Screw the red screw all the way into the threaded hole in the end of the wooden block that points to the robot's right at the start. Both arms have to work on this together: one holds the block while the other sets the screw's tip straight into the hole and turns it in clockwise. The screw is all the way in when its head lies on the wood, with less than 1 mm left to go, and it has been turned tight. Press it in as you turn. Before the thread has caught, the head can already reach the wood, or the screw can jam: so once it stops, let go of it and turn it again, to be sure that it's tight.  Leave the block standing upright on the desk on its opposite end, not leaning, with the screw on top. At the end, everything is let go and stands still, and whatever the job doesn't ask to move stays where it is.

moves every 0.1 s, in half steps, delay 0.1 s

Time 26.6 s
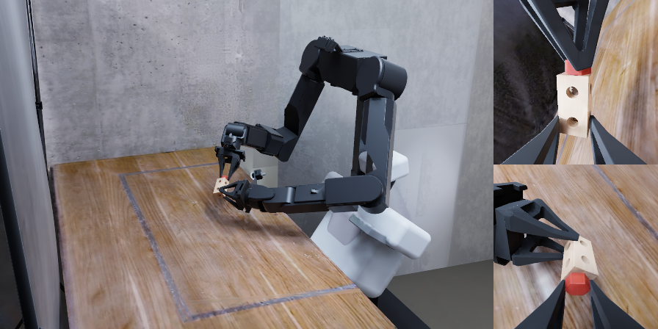C520 R482669688481572433402492520025e529664782 L480676676411504546528584547031e589651622

R502504501489522466490 L502498505
R502502501489522466490 L502498505
R502502501489522466490e515508493 L502498505
R502504501489522466490e511504498 L502498505
R504504501491520471490 L502498505
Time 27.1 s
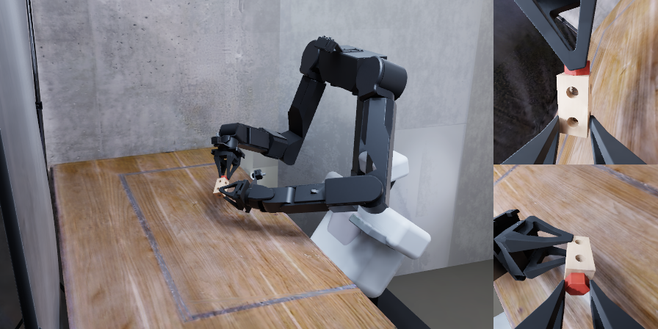C520 R482669688489571430411524538025e534667777 L480676676411504546528584547031e589651622

R504504500492520469490 L500496504
R503500497488522468490e510504497 L500496504
R503500499488524468490e502500507 L502496505
R502500501491520471490 L502498505
R504496501491520471490 L502494507
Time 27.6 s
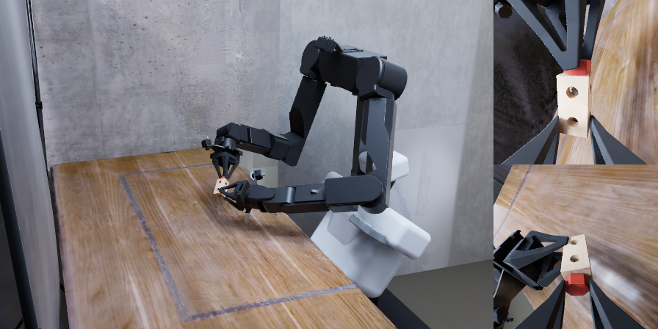C520 R482670688497569427433553553025e536668775 L480677676411506546530583547031e589651622

R503496499490522471490e504502501 L500492504
R501494496486524469490e499500508 L499490504
R504498501493520474490 L500492506
R502496501496510488490 L500492506
R503494499e500500506 L499492504
